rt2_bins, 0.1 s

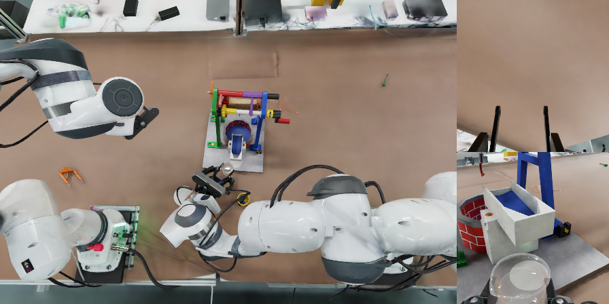R 221 54 45, 75 -52 -41, -57 -82 0, 44. L 377 403 309, 43 48 -76, -75 66 -1, 57. Camera -10 28 930, 33 2 -94, 0 -100 -3

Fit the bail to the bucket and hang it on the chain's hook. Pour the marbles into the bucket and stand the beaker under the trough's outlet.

0 130 126 128 128 128 128 243 128 128 128 128 128 128 207
